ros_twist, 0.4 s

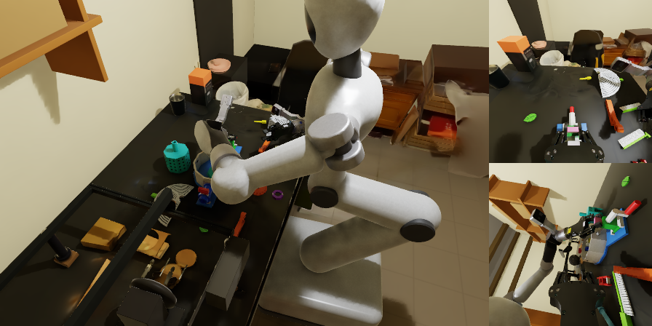R 266 -153 127, 70 71 8, 17 -5 -99, 32. L 427 -152 78, 1 -75 -66, -100 -1 0, 26. Camera 44 879 976, 21 -69 -69, -96 -29 0

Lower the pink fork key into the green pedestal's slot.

right_twist: {linear: {x: 0.000, y: 0.000, z: 0.000}, angular: {x: 0.00, y: 0.00, z: 0.00}}
right_gripper: {position: 0.032}
left_twist: {linear: {x: -0.001, y: 0.001, z: -0.013}, angular: {x: 0.00, y: 0.00, z: 0.00}}
left_gripper: {position: 0.000}
